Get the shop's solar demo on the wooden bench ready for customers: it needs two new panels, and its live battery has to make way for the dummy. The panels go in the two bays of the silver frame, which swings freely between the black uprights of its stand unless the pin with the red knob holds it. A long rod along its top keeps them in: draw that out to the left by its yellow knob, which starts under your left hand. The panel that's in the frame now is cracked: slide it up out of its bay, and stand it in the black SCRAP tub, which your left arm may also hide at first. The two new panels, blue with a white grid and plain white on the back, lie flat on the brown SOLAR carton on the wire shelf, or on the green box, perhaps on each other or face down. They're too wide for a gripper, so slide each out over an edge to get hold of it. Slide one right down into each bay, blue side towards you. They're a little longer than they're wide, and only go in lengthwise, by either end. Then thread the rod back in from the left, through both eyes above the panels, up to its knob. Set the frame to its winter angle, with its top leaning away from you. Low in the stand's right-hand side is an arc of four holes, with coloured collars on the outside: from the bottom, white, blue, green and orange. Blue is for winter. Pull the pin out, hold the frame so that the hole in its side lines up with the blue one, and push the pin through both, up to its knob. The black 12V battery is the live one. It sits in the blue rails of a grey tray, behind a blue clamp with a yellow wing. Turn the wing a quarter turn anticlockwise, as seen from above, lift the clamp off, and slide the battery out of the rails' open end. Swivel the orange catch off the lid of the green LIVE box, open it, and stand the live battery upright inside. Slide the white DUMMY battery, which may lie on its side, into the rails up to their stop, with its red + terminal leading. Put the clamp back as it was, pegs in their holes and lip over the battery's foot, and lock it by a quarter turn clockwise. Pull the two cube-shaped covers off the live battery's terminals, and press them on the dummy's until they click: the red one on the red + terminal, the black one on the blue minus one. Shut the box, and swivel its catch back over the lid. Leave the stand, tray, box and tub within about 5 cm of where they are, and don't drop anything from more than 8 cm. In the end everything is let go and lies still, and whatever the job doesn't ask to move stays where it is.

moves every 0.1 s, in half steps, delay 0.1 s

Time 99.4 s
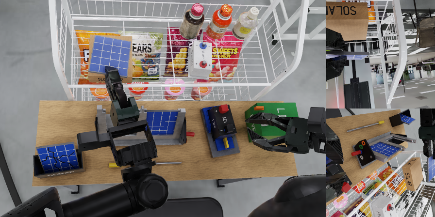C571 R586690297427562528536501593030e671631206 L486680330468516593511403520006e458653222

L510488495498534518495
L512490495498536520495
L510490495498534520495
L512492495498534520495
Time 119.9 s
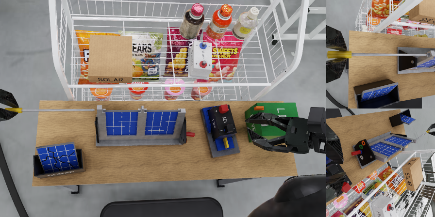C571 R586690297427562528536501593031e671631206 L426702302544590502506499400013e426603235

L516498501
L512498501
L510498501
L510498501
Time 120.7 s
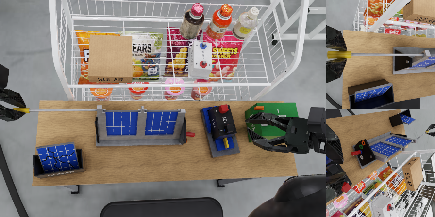C571 R586690297427562528536501593031e671631206 L431702302544590502507499400013e425601232

L506498501
hold
hold
hold
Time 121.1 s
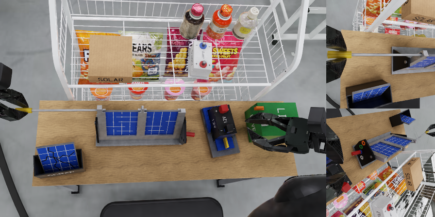C571 R586690297427562528536501593031e671631206 L432702302544590502507499400013e425601232

L530498503
L560498505
L552498505
L546498502
L544500502
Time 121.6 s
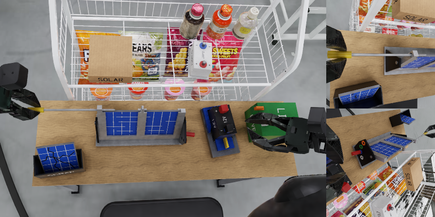C571 R586690297427562528536501593031e671631206 L440702303543590502507499400013e424599230

L550498502
L528498501
L522498502
L524498502
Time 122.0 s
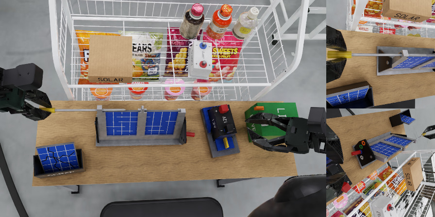C571 R586690297427562528536501593031e671631206 L448702303543590502507499400013e423599229

L526498502
L520498502
L516498501
L514498501
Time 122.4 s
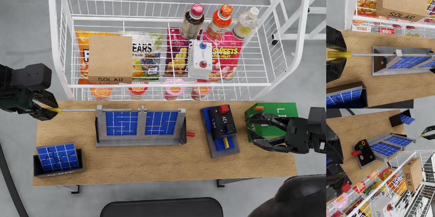C571 R586690297427562528536501593031e671631206 L452702303543590502507499400013e423598229

L514498501
L516498501
L512498501
L506498501
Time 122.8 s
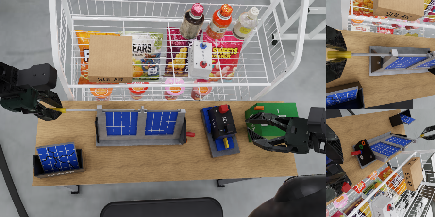C571 R586690297427562528536501593031e671631206 L455702303543590502507499400013e423598229

hold
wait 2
L508498501
L514498501
L514498501
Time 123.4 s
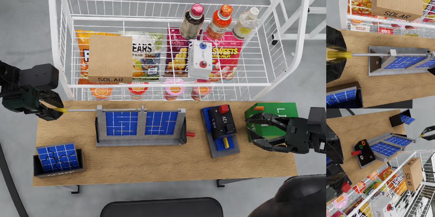C571 R586690297427562528536501593031e671631206 L456702303543590502507499400013e423598229

L510500503
L514500503
L520500502
L520498502
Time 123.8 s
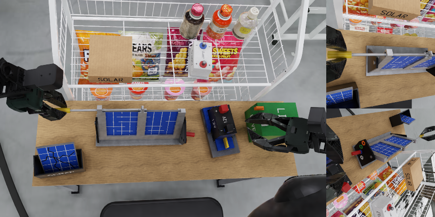C571 R586690297427562528536501593031e671631206 L458702304543590502507499400013e423598230

L518498502
L518500502
L520498502
L518498504
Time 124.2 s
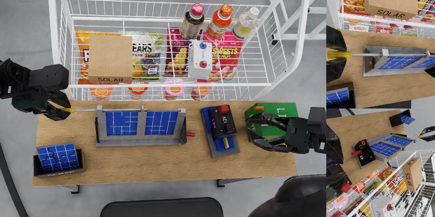C571 R586690297427562528536501593031e671631206 L460702304543590503507499400013e423598230

L510498503
L506498503
hold
hold
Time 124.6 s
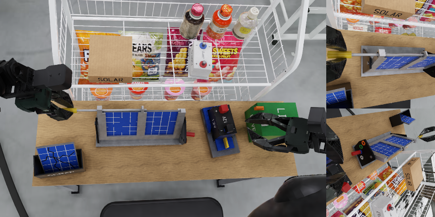C571 R586690297427562528536501593031e671631206 L462702304543590502507499400013e424598230

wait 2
L520498502
L540498504
L546498504500502498490
L538498501
L532498501
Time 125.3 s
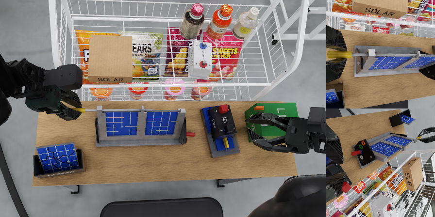C571 R586690297427562528536501593031e671631206 L468702304544590502507499400013e424598232

L522498502
L518498502
L518498502
L518498502
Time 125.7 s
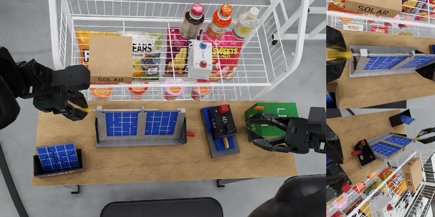C571 R586690297427562528536501593031e671631206 L472702304544590502507499400013e424598233

L518498502
L518498502
L518498502
L512498501
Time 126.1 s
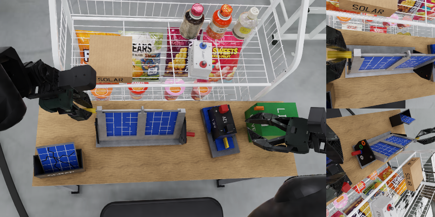C571 R586690297427562528536501593031e671631206 L476702304544590502507499400013e425598234

L506498503
L504498502
L504498502
L504498502
L504498502
L504498500
L504498500
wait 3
R515508515503494486500 L502498500500500498520
R529518531506488472500 L500498500500500500520
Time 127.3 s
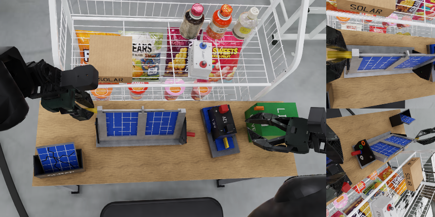C571 R586690297427562528536501593031e671631206 L476702305544590502507499400013e425598234

R534520541507486466500 L484472501500500500518
R535522539505484468500 L462454497498498502508
R520510524504490482500 L470464501
R524512526504492480500 L490476497502496500500
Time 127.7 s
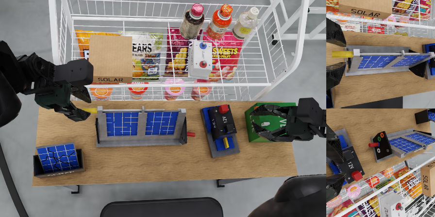C571 R593694304439576524525490596031e673628219 L475695305545589502506499400031e424596231

R531520531505488470500 L501476486500494498500
R536520541507486466500 L526484482501490494500
R535520539505484468500 L552500477503488490500
R531518535504488472500 L563510469501488490500
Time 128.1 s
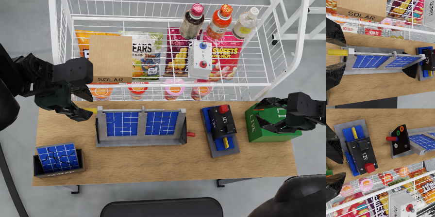C571 R598698310452585522515483597031e673627226 L477691304548588505510500400031e422595227

R527516533506490474500 L561514467499488490500
R520514526504490478500 L559514469501490490500
R522514526502490478500 L557516467501488490500
R524514528504490478500 L557516467499488490500
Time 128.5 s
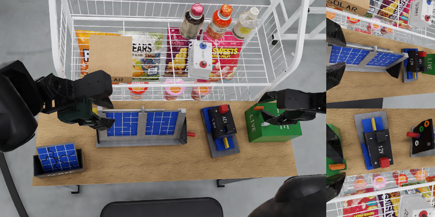C571 R605702317469593522501478597031e671627235 L493691299555582513519502402031e422596225

R522514528504490480500 L557516467499490490500
R513508515501496488500 L557516469499488492500
R504504504 L561518465499488490500
L559516467501490490500
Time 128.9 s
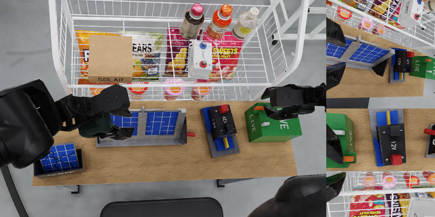C571 R608704321479595522494476597031e669628239 L505692295560578518527502404031e422597224

L559516467499490490500
L561514467499490490500
L555516469499490492500
L532514475498494496500
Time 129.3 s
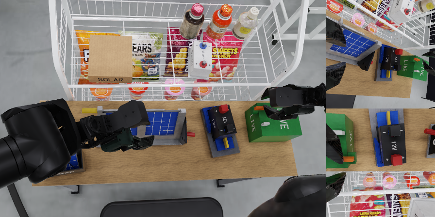C571 R608704321479595522494476597031e669628239 L518693291564572525534501406031e423600227

L526512480498496496500
L526512484500494496500
L526514480498494496500
L520512482498496496500e505502512
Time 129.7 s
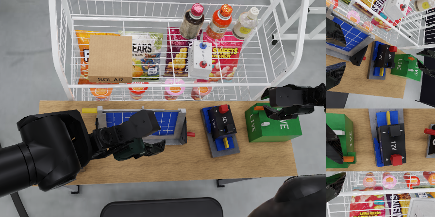C571 R608704321479595522494476597031e669628239 L527694287566569529539501408031e424602229

L513512487e503500512
L507510491498496500500
L507510493
L509510489500498498500
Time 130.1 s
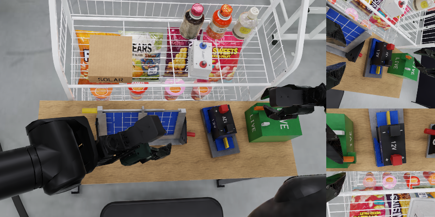C571 R608704321479595522494476597031e669628239 L531695286567567530541499409031e425603231

L509510491
L505512490498498500500
L501510492
L497508494
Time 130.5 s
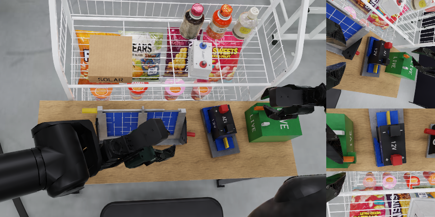C571 R608704321479595522494476597031e669628239 L533695285568566531542499409031e425604232

L494508495
L492508495
L492510495
L492510497
L494508497
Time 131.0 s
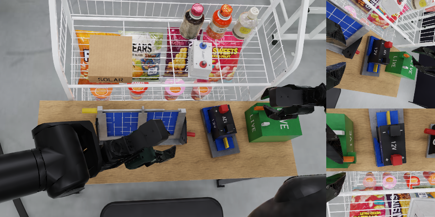C571 R608704321479595522494476597031e669628239 L533695284568566531542499409031e425604232

L496504500
L498504500
hold
hold
hold
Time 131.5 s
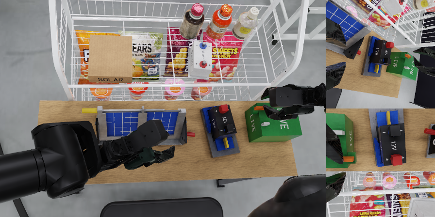C571 R608704321479595522494476597031e668628239 L533696284568567531542499409031e425604232

hold
R500512500
R500524500
R500532498
R500534496
R504520504
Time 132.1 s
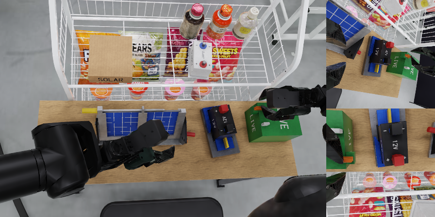C571 R608708321479595523494476597031e667630239 L533696284568567531542499409031e425604232

R505508514
R506500523
R506500525
R500500520
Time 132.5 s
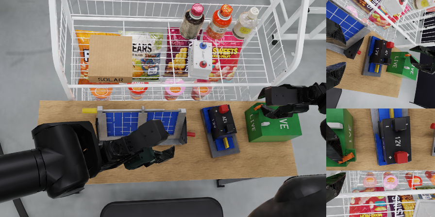C571 R609710324479595522494476597031e666631240 L533696284568567531542499409031e425604232

R497500516
R493500513
R493500511
R491500511
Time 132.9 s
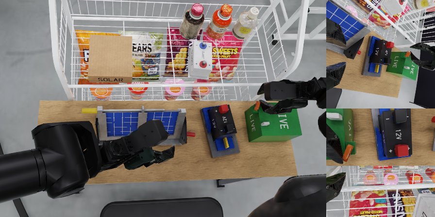C571 R609710327479595522494476597031e664632242 L533696284568567531542499409031e425604232

R489500509
R491500505
R496500502
hold
